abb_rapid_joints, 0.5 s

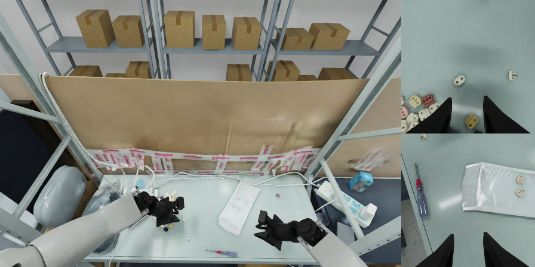R joints 6 -37 25 93 1 -18 44, 442 -173 112, 27 61 -75, 91 -41 0, 30. L joints 32 45 -70 -76 17 10 40, 510 158 82, 8 -57 -82, -99 -15 1, 31. Torso joints -62. Base. Camera 161 62 944, 71 -1 -71, 0 -100 1
T_ROB_R: MoveAbsJ [5.9,-37.0,24.5,92.9,1.3,-18.4,43.5], vmax, fine, tool0;
T_ROB_R: g_MoveTo 29.9;
T_ROB_L: MoveAbsJ [31.8,44.7,-70.1,-76.0,16.9,10.4,39.9], vmax, fine, tool0;
T_ROB_L: g_MoveTo 31.2;
Set_torso [-61.8];
Set_base [0.0,0.0,0.0];

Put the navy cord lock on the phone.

T_ROB_R: g_MoveTo 30.3;
T_ROB_L: MoveAbsJ [32.0,49.2,-71.9,-71.0,13.2,-1.0,45.1], vmax, fine, tool0;
T_ROB_L: g_MoveTo 32.8;
